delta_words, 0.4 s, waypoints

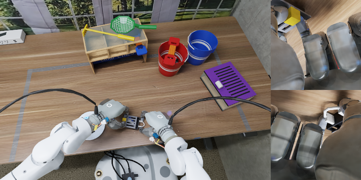R 26 762 224, -30 95 5, -16 0 -99, 26, tips -56 -144 233, -53 -180 234, -23 -143 136, -2 -144 133, 17 -150 125. L -50 741 239, 17 99 -3, 18 0 98, 12, tips -74 152 216, -74 172 217, -45 148 126, -24 151 123, -4 157 116. Camera 772, 0 89 47, 100 1 0

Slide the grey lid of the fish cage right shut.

R right 0 tipaway 1 close 26t500500500i500500500 L right 16 up 1 near 4 tipaway 0 close 12i500500500
